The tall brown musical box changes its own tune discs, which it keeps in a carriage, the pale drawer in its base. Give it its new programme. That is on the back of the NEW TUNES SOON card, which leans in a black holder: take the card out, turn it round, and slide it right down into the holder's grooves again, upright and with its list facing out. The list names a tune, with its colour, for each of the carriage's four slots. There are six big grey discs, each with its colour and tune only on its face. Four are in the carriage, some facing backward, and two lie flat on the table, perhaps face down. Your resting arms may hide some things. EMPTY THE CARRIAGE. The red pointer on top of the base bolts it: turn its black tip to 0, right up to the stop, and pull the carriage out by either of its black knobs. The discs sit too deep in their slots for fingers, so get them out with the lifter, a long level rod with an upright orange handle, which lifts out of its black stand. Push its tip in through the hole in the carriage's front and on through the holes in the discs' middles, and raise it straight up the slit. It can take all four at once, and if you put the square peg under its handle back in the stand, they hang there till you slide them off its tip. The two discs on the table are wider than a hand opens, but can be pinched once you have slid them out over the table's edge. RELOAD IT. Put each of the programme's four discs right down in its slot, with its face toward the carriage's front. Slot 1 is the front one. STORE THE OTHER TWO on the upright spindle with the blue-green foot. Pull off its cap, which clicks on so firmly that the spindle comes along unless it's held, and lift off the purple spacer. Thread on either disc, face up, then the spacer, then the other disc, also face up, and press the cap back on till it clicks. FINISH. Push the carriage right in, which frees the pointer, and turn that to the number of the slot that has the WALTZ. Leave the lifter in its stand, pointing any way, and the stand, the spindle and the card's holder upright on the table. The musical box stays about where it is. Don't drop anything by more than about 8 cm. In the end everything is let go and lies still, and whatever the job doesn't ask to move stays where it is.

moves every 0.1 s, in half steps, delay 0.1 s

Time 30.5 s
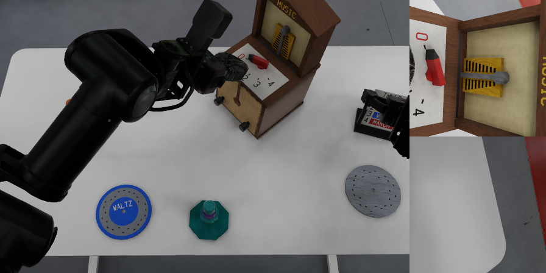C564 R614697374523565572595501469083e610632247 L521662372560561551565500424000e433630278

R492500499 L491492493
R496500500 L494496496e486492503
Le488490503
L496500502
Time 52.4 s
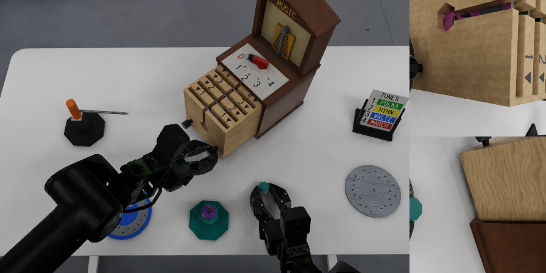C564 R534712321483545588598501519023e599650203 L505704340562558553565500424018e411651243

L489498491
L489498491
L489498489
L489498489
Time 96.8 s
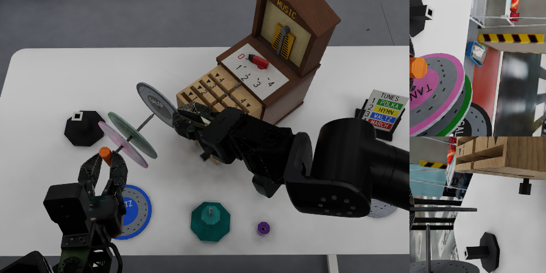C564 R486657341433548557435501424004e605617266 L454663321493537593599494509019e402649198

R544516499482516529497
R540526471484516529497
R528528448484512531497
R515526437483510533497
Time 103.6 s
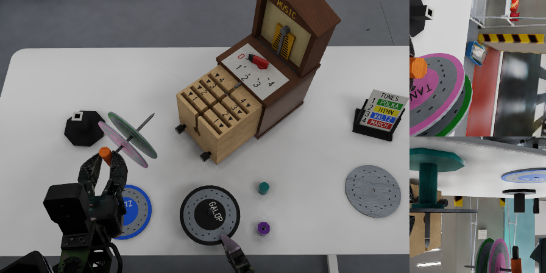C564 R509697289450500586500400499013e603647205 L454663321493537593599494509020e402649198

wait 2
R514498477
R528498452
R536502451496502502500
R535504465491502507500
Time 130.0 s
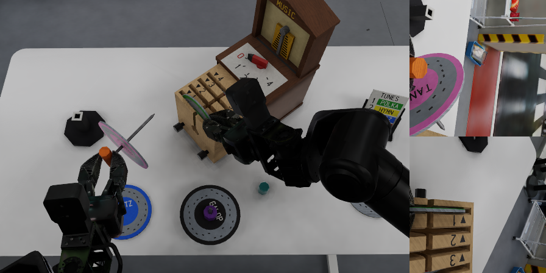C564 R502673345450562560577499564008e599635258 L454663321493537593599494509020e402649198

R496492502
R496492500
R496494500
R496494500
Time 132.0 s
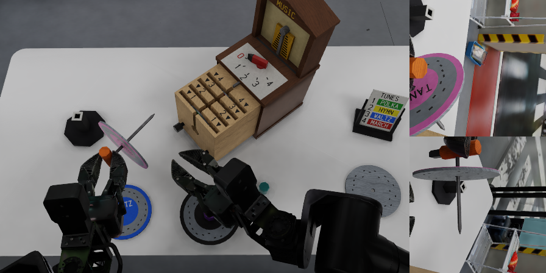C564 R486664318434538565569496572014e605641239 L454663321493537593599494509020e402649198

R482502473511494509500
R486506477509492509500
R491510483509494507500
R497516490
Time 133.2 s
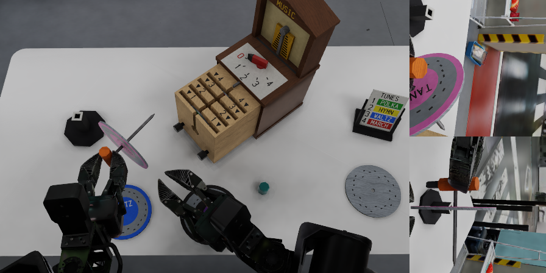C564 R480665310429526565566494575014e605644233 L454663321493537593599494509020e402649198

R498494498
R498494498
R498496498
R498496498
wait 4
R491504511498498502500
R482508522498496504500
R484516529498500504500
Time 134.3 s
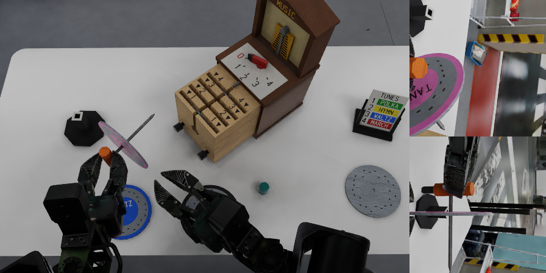C564 R478664310427525563564496576014e604645233 L454663321493537593599494509020e402649198

R488520529
R488518523
R488516521498500498500
R491516519
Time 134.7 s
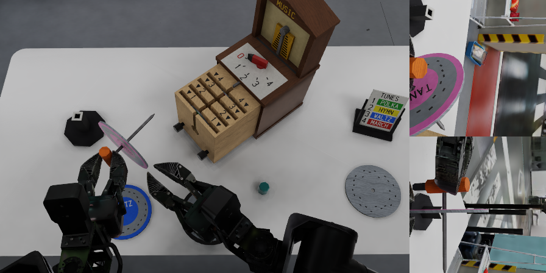C564 R474665314426524563565497576014e600647235 L454663321493537593599494509020e402649198

R493516517
R493516515
R493516515
R493516515
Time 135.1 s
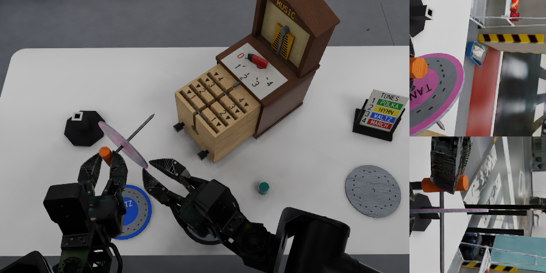C564 R472666316426524563564498576014e597648237 L454663321493537593599494509020e402649198

R495516514
R493516515
R493516515
R499516510
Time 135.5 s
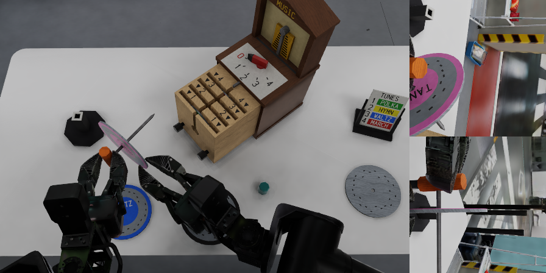C564 R470666318426524563564498576014e595649238 L454663321493537593599494509020e402649198

R503514508
R505514508
R504514506
R504512506
R504512506
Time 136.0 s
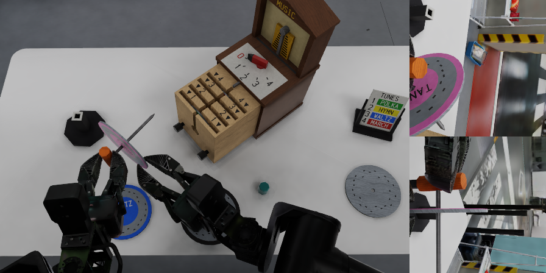C564 R469667318426524563564498576014e595649238 L454663321493537593599494509020e402649198

R504508504
R502506502
R502504502
hold
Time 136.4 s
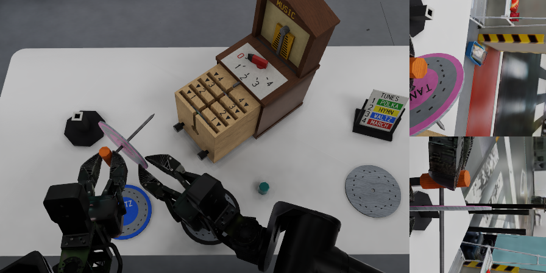C564 R470668319426525563565497576014e595649239 L454663321493537593599494509020e402649198

hold
hold
R500500500500500500485
R500500500500500500485
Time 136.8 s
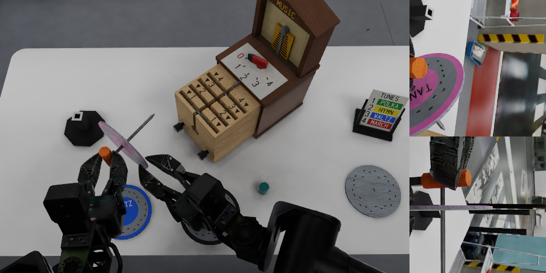C564 R470668319427525563565497576012e595649239 L454663321493537593599494509020e402649198

R500500500500500500491
hold
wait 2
R516498519
R529498536
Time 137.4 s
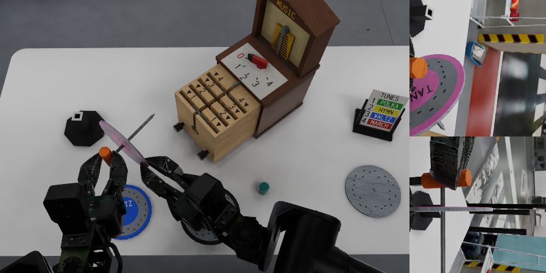C564 R470668319426525563564498577004e595649239 L454663321493537593599494509020e402649198

R542498551
R544496551
R544496553
R542496553
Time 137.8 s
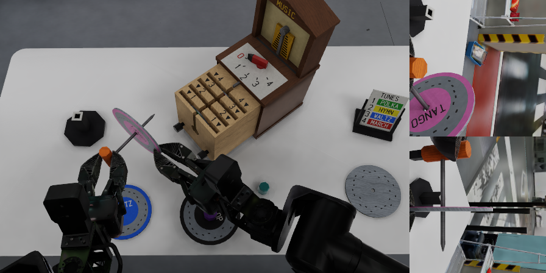C564 R477668327426525562564498577004e598646240 L454663321493537593599494509019e402649198

R542496551
R542496551
R544490547500502504497
R544484545496504506497
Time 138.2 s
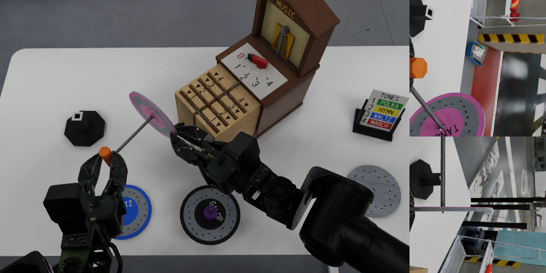C564 R485668336426525562564498577004e601644242 L454663321493537593599494509019e402649198

R549470534489508517497
R550454524484510527497
R555456512480512530497
R554456502480510530497e521500460
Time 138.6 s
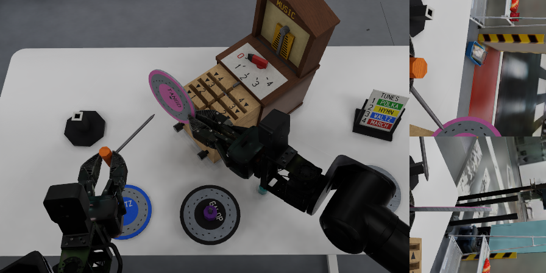C564 R494662342426520564567515572004e604642240 L454663321493537593599494509019e402649198

R546462476482510531497e522502444
R541474455483510533497
R529498437480510532497
R523506432480510532497
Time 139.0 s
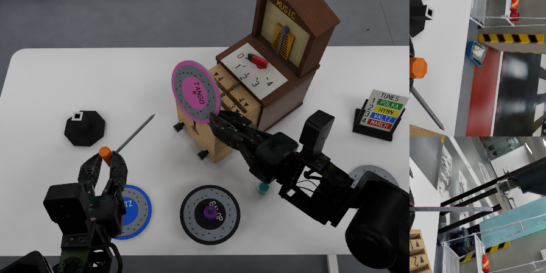C564 R504657338428513568567540563004e609641229 L454663321493537593599494509019e402649198

R514512427478508532497
R510516427478508532497
R504516429480510532497
R500520430481510534497
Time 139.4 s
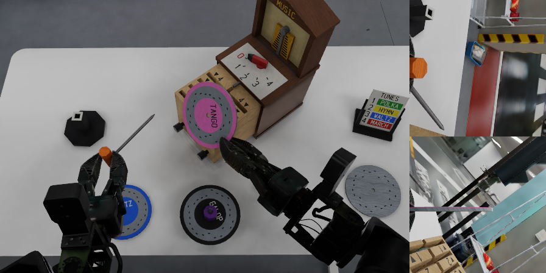C564 R509660325431508572560562551004e611641216 L454663321493537593599494509020e402649198

R494522430479508534497
R492526430479508534497
R489524433479510534497e470512428
R487528435479510534497
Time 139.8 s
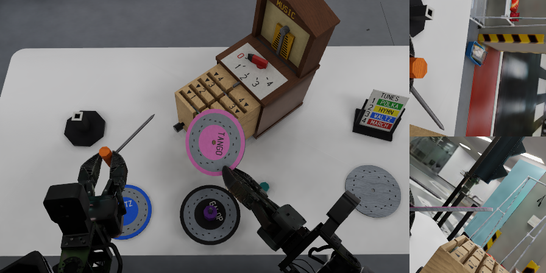C564 R509667313435503576547580536004e609642203 L454663321493537593599494509020e402649198

R487526441479510536497
R490530445479510534497
R492536450476512532497
R493532456476512532497
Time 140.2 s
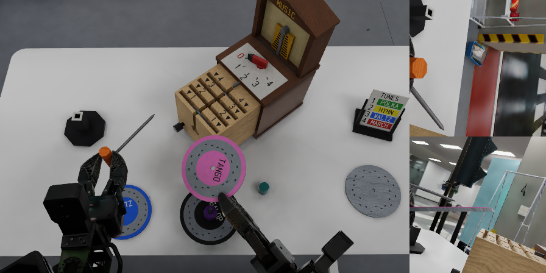C564 R507672302441499580528594521004e602644191 L454663321493537593599494509020e402649198

R491526463478510532497
R493522468478510532497
R494518474482510528497
R494516476486508521497
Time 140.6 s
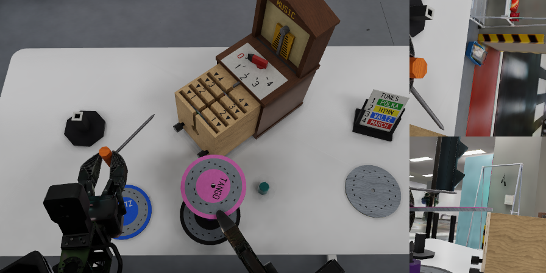C564 R506676295447499585507600505004e597644184 L454663321493537593599494509020e402649198

R496516478491504511497
R496512480
R497510484
R497510486
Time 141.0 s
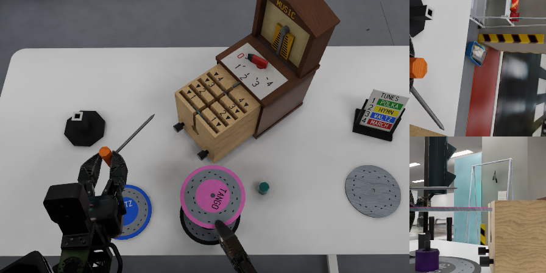C564 R505679291449500586500600500004e594644180 L454663321493537593599494509020e402649198

R497510486e487498485
R497510486e487498485
R499506492
R499506492
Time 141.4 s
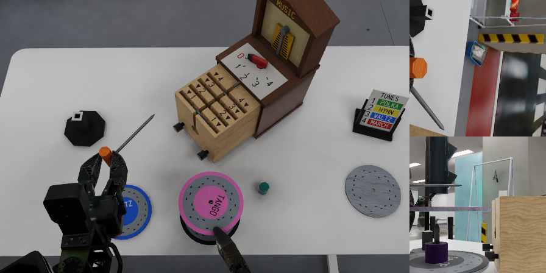C564 R505681289449500586500600500004e593644178 L454663321493537593599494509020e402649198

R499506490
R499506492
R498502496
hold
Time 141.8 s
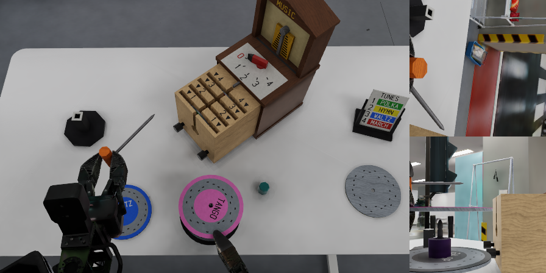C564 R505682288449500586500600500004e593643178 L454663321493537593599494509020e402649198

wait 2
R500506498
R498512496
R498516496
R498514498
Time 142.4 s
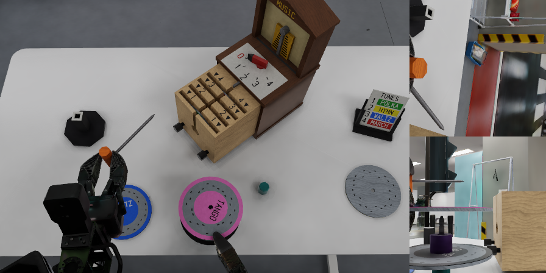C564 R504684287449500586500600500004e592644178 L454663321493537593599494509020e402649198

R498514502
R498514502
R498512502
R498514500
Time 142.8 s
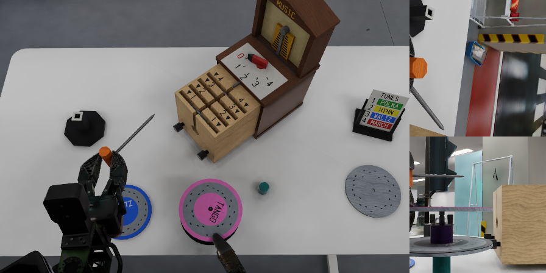C564 R504687287449500586500600500004e591645178 L454663321493537593599494509020e402649198

R498514500
R498514500
R498512500
R498512500
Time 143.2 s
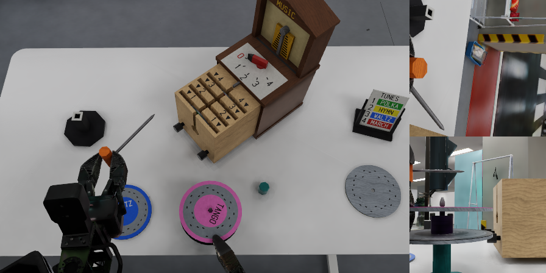C564 R504689287449500586500600500004e590646178 L454663321493537593599494509020e402649198

R498508502
hold
hold
hold
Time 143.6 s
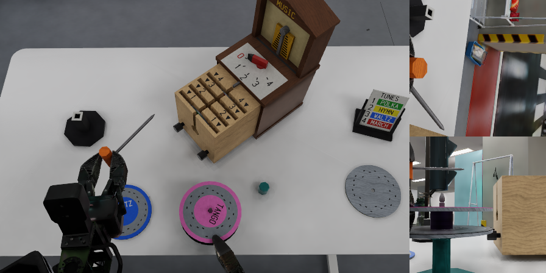C564 R504691287449500586500600500004e589646179 L454663321493537593599494509020e402649198

hold
R500500500500502500514
R500500500500502500512
R500500498500500500510
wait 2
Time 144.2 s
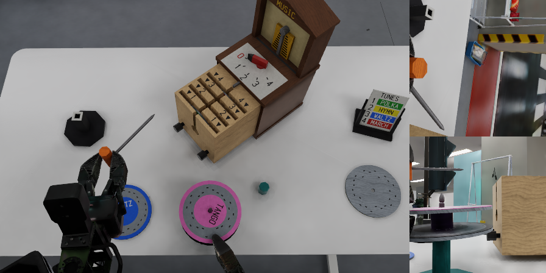C564 R504691287450500586500600500013e589646179 L454663321493537593599494509020e402649198

hold
hold
R514500477 L484508521500490500490
R528500454 L467516543500482500490
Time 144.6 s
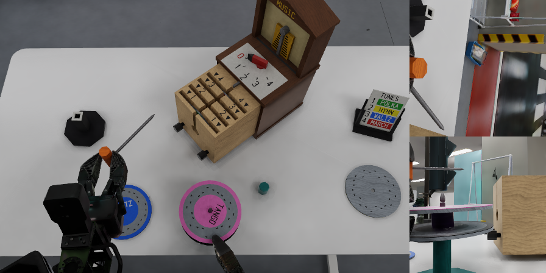C564 R505691286449500586500600500014e590645178 L453663322492537593599494511020e402650199

R545502462496502494500 L458520553500478500490
R555496484493502491500 L456518556500478500490
R561494513491504485500 L456518556500478500490
R563498531486504479500 L454518556500478500490
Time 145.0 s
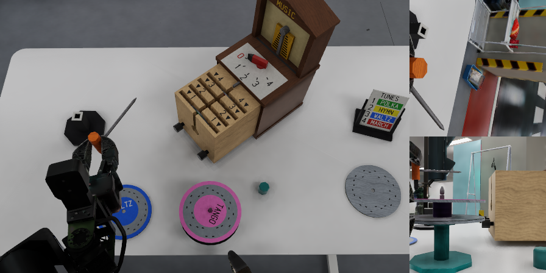C564 R514694280450507587506600495014e596639175 L445667332479537590597494525020e410655205

R561492541486504479500 L456520556500478498490
R561490541486504479500 L454518556500478500490
R561492539486504479500 L454518554500478500490
R561490539486504479500 L456516554500478500490
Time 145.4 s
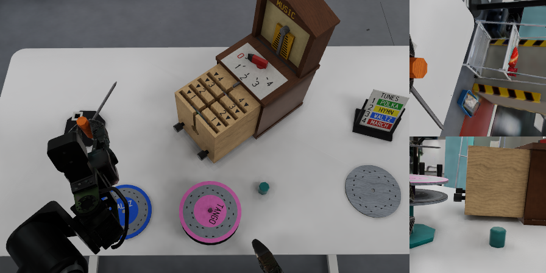C564 R527696286456526586522596482014e605633178 L436671343465537586591493540020e417659214

R559492539486502479500e533474515 L462516547500478500490
R557490540486502479500e529476518 L465512543500478500490
R559492539486504479500 L473512534500480500490
R557490540486504479500 L476510530500480500490
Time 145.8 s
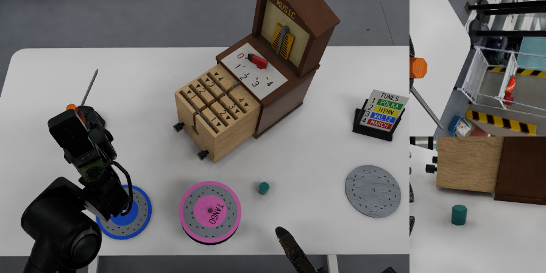C564 R540699293464544582537588469014e612628182 L428674352452537580584493554020e424661223

R557490542486502479500 L482510526500478498490
R556488544488502479500 L484508523500478498490e520496547
R556488544488502477500 L487506519500482500490e507492542
R553490542486502479500 L489504517500486502490
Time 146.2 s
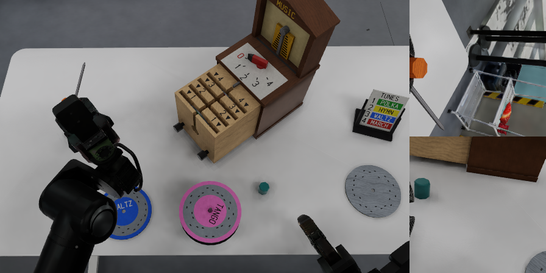C564 R554701299475560576549575457014e618625189 L424676356441538571575492566020e430661231

R554488544486502479500 L493504515500492500490
R554490544486502477500 L493504515
R554490544486500477500 L489504513
R558494546486502477500 L489504513e481492514
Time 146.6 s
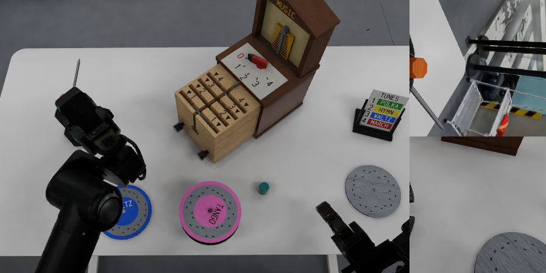C564 R566702305488572568559560447014e622623198 L423676359437537568572493569020e431661235

R566500545486504477500e505506540 L489504513e479492514
R564500543486504477500e501510538 L489502513
R566500545486504477500 L497504508
R564500545486502477500 L498502504
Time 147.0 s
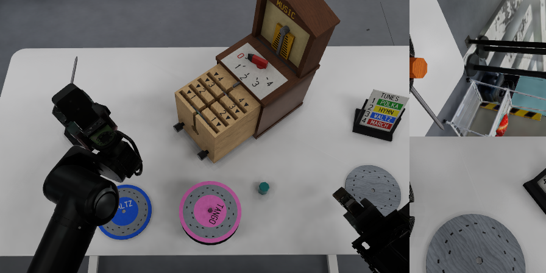C564 R578703312502581559567543439014e623623206 L421677361437537568571492570020e429660237

R566502543486504477500
R566502543486504477500
R561502541484504477500 Le486496505
R559502539484504477500 Le484496505
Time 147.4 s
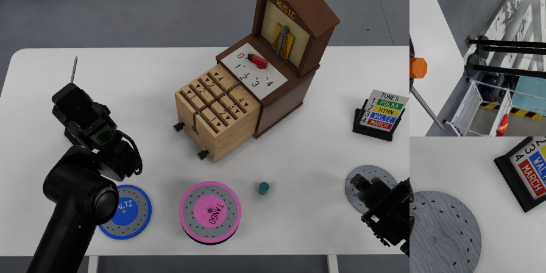C564 R592705319517586548571523434014e623626216 L421677362437538568571492570020e429659238

R551500538484504477500
R547500534484504477500
R535498531491502487500
R530500528497502492500
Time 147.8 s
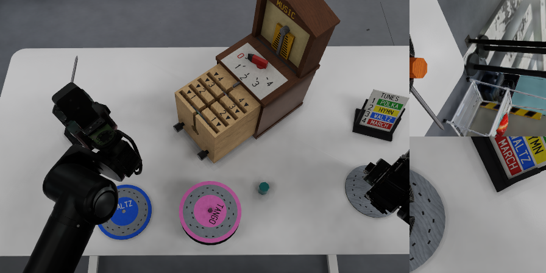C564 R603706324532587537572503430014e619630225 L421677362437537569572492569020e427659238

R528500520
R521502514
R517502515
R519500513
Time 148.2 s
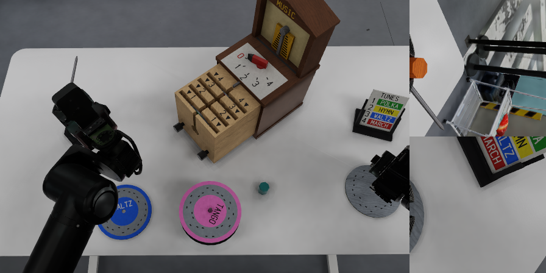C564 R608707328535587536571500430014e619630228 L421677362437537568572493570020e427659238

R517500511
R515500509
R515500509
R513498509
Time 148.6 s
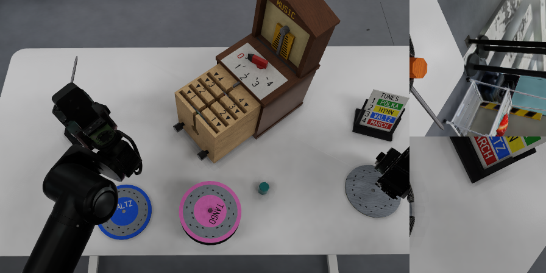C564 R611707330535587536571500430014e619629229 L420677362437537568571492570020e427659238

R509498507
R509498507
R511500509
R509500507
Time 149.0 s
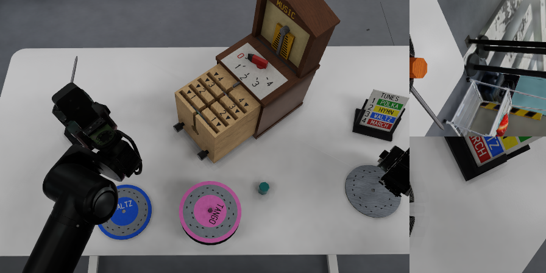C564 R613707331535587536571500430014e619629230 L420677362437537568571492570020e427659238

R504498504e504490506
Re504490506
R500496502
R498496504
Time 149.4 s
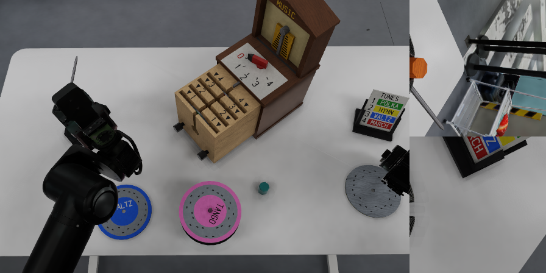C564 R614708331535587536571500430014e620628231 L420677362437537568571492570020e427659238

R496498502
R496498502
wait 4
R498518500500500500530 L502506500494502506490
R496536500498500500530 L504512500491502513490
R500544496498500500523 L502514500495500510490
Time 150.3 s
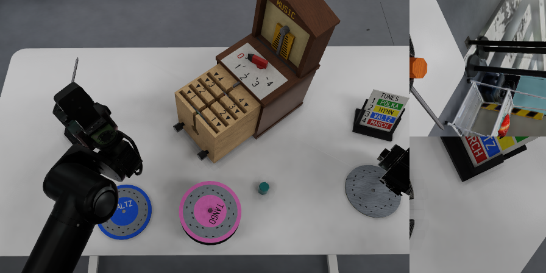C564 R613709332535586536571501430028e619629231 L421678362437537568572496569020e427659239

R504538496498500500509 L502516500
R499524488 L502516500
R492512479 L504518500
R480504470 L502518500
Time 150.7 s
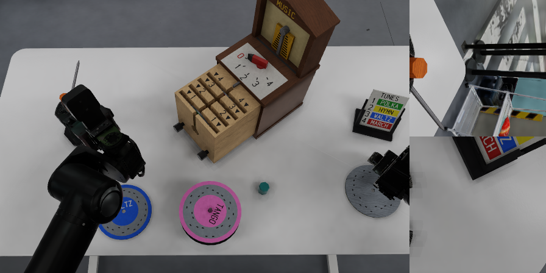C564 R612714331535587536571501430043e617631231 L421681362435536567572499570020e427659239

R465504463 L502520500496502500490
R458504457 L502518500
R456504453 L502518500496500500490
R454504450 L502516500496500498490
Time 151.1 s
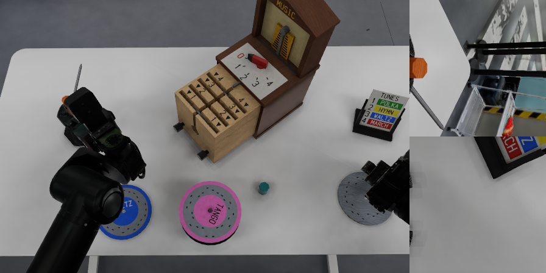C564 R607714325535586536571501429043e618631227 L421684362436537567572501569020e428659239

R452506450 L502516502496500498490
R452504450 L500510502
R452504452 L500506500
R450506450
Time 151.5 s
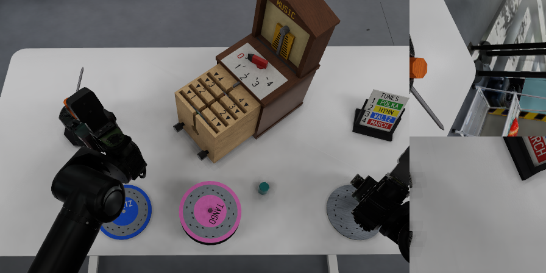C564 R599714316536586536571500429043e618632223 L421686362436539566572502569020e428659240

R450508448
R448510446 Le490496505
R448510446 Le490496505
R448508446
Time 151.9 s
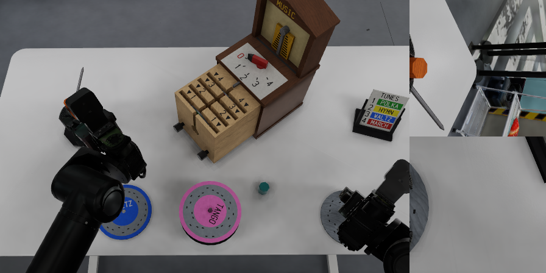C564 R591713309536586537571501429043e617634219 L421686362436539566572501569020e428658240

R448508446
R469494468
R491478491
R506458496502496496500
